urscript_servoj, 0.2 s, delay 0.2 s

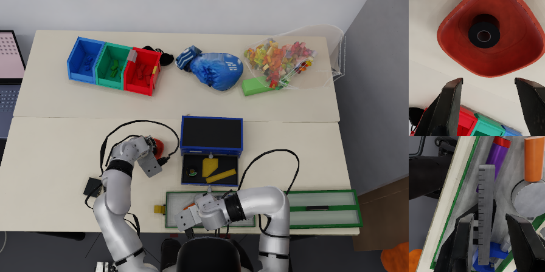R joints -102 -27 82 -25 54 79 35, 190 2 70, 2 0 -100, 91 42 2, 26. L joints -107 49 -124 44 5 -37 -36, 397 204 84, 38 4 -92, -48 86 -16, 42. Camera 63 20 1018, 37 0 -93, 3 -100 2
servoj([-1.7813, -0.4673, 1.4306, -0.4370, 0.9456, 1.3830, 0.6095]) # right
rq_move(174) # right
servoj([-1.8615, 0.8625, -2.1656, 0.7750, 0.0809, -0.6476, -0.6306]) # left
rq_move(123) # left

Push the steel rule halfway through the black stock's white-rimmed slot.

servoj([-1.7821, -0.4673, 1.4338, -0.4341, 0.9543, 1.3791, 0.6037]) # right
rq_move(175) # right
servoj([-1.8616, 0.8612, -2.1565, 0.7877, 0.0660, -0.6611, -0.6317]) # left
rq_move(126) # left
